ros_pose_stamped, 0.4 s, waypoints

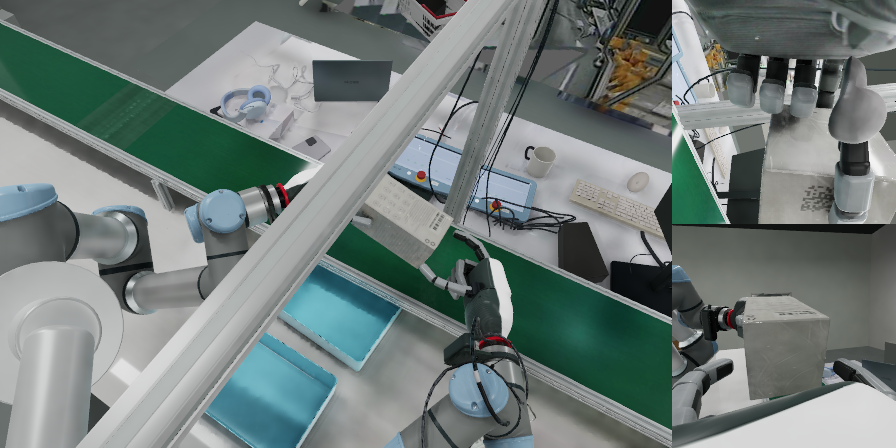R 565 -7 455, 16 96 23, 99 -15 -5, 100, tips -28 59 215, -29 181 214, -33 93 138, -54 91 136, -77 93 132. L 569 163 492, 3 -100 0, 100 3 0, 90, tips 5 73 206, 4 184 205, 21 107 131, 41 110 127, 63 116 119. Camera 19 -113 1278, 48 33 -82, 56 -83 0
right_pose: {position: {x: 0.5652, y: -0.0072, z: 0.4553}, orientation: {x: -0.485, y: -0.388, z: -0.584, w: 0.522}}
right_gripper: {position: 0.1000}
right_thumb: {thumb_x: -0.0281, thumb_y: 0.0589, thumb_z: 0.2151}
right_index: {index_x: -0.0294, index_y: 0.1807, index_z: 0.2142}
right_middle: {middle_x: -0.0333, middle_y: 0.0930, middle_z: 0.1381}
right_ring: {ring_x: -0.0541, ring_y: 0.0907, ring_z: 0.1363}
right_little: {little_x: -0.0770, little_y: 0.0932, little_z: 0.1320}
left_pose: {position: {x: 0.5692, y: 0.1627, z: 0.4923}, orientation: {x: 0.491, y: 0.508, z: -0.492, w: 0.508}}
left_gripper: {position: 0.0897}
left_thumb: {thumb_x: 0.0054, thumb_y: 0.0733, thumb_z: 0.2061}
left_index: {index_x: 0.0045, index_y: 0.1842, index_z: 0.2045}
left_middle: {middle_x: 0.0208, middle_y: 0.1068, middle_z: 0.1306}
left_ring: {ring_x: 0.0412, ring_y: 0.1097, ring_z: 0.1266}
left_little: {little_x: 0.0628, little_y: 0.1159, little_z: 0.1190}

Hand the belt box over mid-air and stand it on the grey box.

right_pose: {position: {x: 0.5756, y: 0.0032, z: 0.4572}, orientation: {x: -0.485, y: -0.390, z: -0.583, w: 0.522}}
right_gripper: {position: 0.1060}
right_thumb: {thumb_x: -0.0281, thumb_y: 0.0596, thumb_z: 0.2151}
right_index: {index_x: -0.0294, index_y: 0.1805, index_z: 0.2143}
right_middle: {middle_x: -0.0333, middle_y: 0.0930, middle_z: 0.1380}
right_ring: {ring_x: -0.0541, ring_y: 0.0907, ring_z: 0.1362}
right_little: {little_x: -0.0770, little_y: 0.0932, little_z: 0.1318}
left_pose: {position: {x: 0.5691, y: 0.1626, z: 0.4921}, orientation: {x: 0.491, y: 0.508, z: -0.492, w: 0.509}}
left_gripper: {position: 0.0442}
left_index: {index_x: 0.0046, index_y: 0.1836, index_z: 0.2045}
left_middle: {middle_x: 0.0207, middle_y: 0.1068, middle_z: 0.1304}
left_ring: {ring_x: 0.0413, ring_y: 0.1097, ring_z: 0.1267}
